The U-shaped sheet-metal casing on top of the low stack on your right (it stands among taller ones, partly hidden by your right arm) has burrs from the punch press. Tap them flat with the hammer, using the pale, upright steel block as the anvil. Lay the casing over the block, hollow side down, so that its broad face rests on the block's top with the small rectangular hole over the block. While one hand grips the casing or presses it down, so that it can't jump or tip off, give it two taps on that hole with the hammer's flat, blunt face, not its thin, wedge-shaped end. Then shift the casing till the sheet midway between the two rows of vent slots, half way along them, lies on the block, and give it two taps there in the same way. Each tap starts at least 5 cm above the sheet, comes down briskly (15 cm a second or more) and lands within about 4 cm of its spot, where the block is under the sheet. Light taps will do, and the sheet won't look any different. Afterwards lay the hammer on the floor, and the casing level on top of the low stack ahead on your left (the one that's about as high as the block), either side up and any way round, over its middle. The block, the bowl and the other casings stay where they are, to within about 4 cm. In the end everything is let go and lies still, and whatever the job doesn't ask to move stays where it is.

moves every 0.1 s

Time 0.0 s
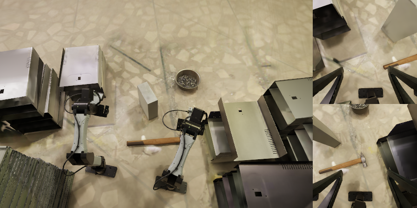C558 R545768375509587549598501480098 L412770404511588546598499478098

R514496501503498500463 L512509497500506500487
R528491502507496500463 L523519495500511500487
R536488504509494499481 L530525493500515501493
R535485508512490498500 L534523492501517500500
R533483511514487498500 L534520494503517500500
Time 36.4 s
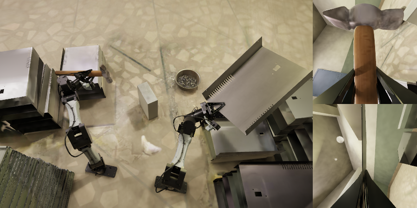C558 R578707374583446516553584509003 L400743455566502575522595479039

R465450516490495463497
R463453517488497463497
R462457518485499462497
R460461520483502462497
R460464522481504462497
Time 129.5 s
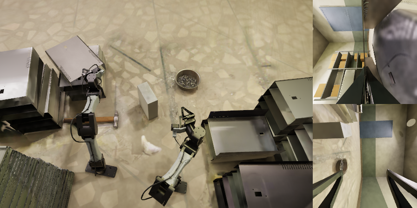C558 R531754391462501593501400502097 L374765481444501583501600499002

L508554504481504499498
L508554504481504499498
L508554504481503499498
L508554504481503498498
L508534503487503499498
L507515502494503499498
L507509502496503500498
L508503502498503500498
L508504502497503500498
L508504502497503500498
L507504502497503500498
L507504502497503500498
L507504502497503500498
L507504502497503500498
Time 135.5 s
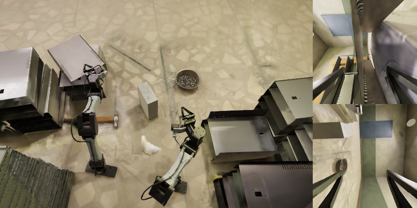C558 R531754391462501593501400502097 L379767483451504587500600496091

L491529496489496499500
L492530496489496499500
L491530496489496499500
L492530496489496499500
L492529496489496499500
L492529496489496499500
L500500500500500500500
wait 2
L498501499
L506501487
L514501474
L519501465
L523497462
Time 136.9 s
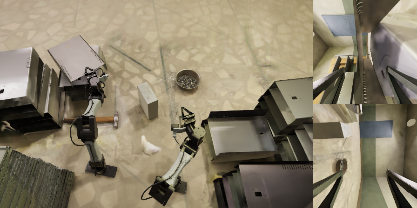C558 R531754391462501593501400502097 L384768476452504587500600495091

L522491464
L516484465
L508484475502497500500
L505471479501497500500
L506460480499497500500
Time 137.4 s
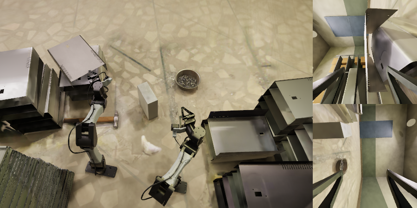C558 R531754391462501593501400502097 L391763465452503588500600496091

L505466484498497500500
L503470489
L498484493
L497498497498498500500
L497498498
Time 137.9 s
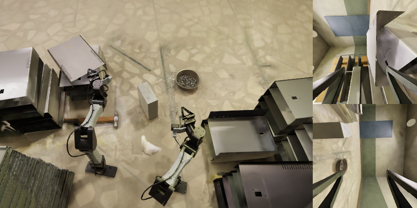C558 R531754391462501593501400502097 L392755462452503587500600496091

L498496498
L498496498
L498495498
L498495498
L498495498
L498495498
L498495498
L498495498
L498494499
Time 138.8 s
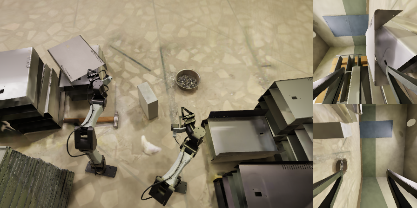C558 R531754391462501593501400502097 L392756462451505587500600494091

L499493499
L499492499
L499493499
L499493499
L499493499
L499493499
L499493499
L499494499
L500495499
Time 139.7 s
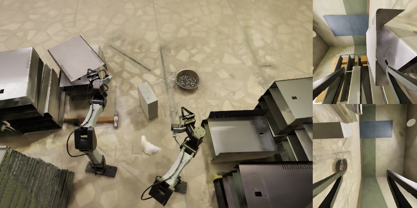C558 R531754391462501593501400502097 L392755462451504587500600495091

L500497499
L500497499
L499497499
L499497499
L500498499
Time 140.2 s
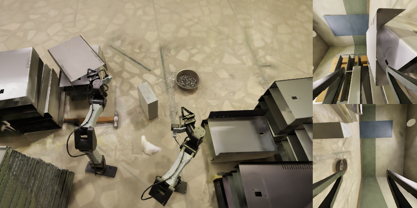C558 R531754391462501593501400502097 L392755462451504587500600495091

L500498499
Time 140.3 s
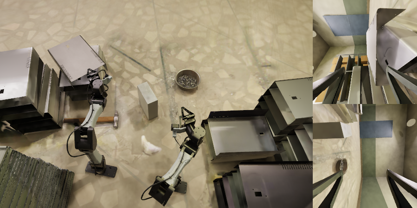C558 R531754391462501593501400502097 L392755462451504587500600495091

done
